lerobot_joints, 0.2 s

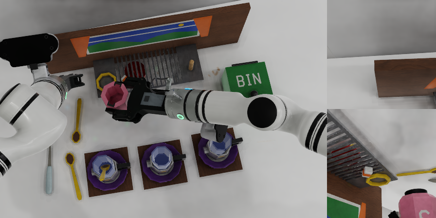R joints 52 106 40 55 -60 16 -247, 449 100 137, 38 76 -53, -90 44 -1, 52. L joints -55 -89 -43 -63 -48 52 130, 524 207 100, 49 -2 -87, -1 -100 2, 13. Camera 174 51 929, 29 -5 -96, -16 -99 0
{"right_j1.pos": 52.0, "right_j2.pos": 106.4, "right_j3.pos": 39.9, "right_j4.pos": 55.0, "right_j5.pos": -60.3, "right_j6.pos": 16.3, "right_j7.pos": -247.5, "right_grip.pos": 84, "left_j1.pos": -55.2, "left_j2.pos": -88.5, "left_j3.pos": -42.9, "left_j4.pos": -63.1, "left_j5.pos": -48.3, "left_j6.pos": 52.4, "left_j7.pos": 129.9, "left_grip.pos": 21}

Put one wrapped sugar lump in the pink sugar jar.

{"right_j1.pos": 52.0, "right_j2.pos": 106.4, "right_j3.pos": 39.9, "right_j4.pos": 55.0, "right_j5.pos": -60.3, "right_j6.pos": 16.3, "right_j7.pos": -247.5, "right_grip.pos": 17, "left_j1.pos": -55.9, "left_j2.pos": -83.7, "left_j3.pos": -44.4, "left_j4.pos": -75.2, "left_j5.pos": -48.4, "left_j6.pos": 59.3, "left_j7.pos": 125.2, "left_grip.pos": 12}
